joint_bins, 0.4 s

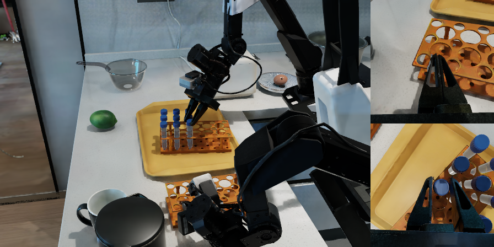R joints 17 111 -38 -39 11 -19, 386 -177 116, 52 40 -75, 61 -79 -1, 21. L joints -9 140 -52 -70 -52 34, 429 120 67, 38 -88 -29, -92 -39 -4, 0. Camera 491 745 658, -8 -85 -51, -100 10 0

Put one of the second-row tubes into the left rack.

129 103 118 160 128 129 25 128 129 127 129 126 128 0
